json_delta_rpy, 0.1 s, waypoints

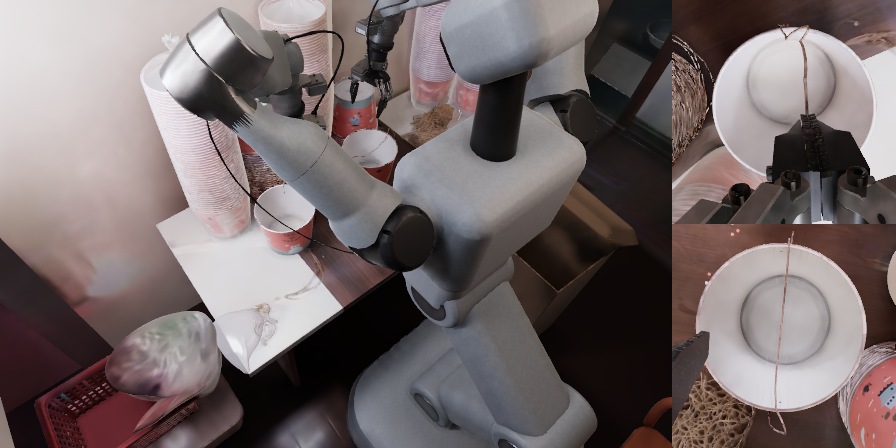R 473 -144 273, -5 25 -97, 99 16 -1, 91. L 403 133 275, -1 0 -100, -94 34 1, 0. Camera -283 525 1088, 48 -36 -80, -61 -79 -1

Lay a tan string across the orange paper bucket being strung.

{"right": {"position": {"x": -0.5, "y": -0.1, "z": -0.3}, "rotation": {"roll": -0.1, "pitch": 0.0, "yaw": 0.0}}, "left": {"position": {"x": 0.2, "y": 0.2, "z": -0.1}, "rotation": {"roll": 0.1, "pitch": -0.4, "yaw": -0.8}}}
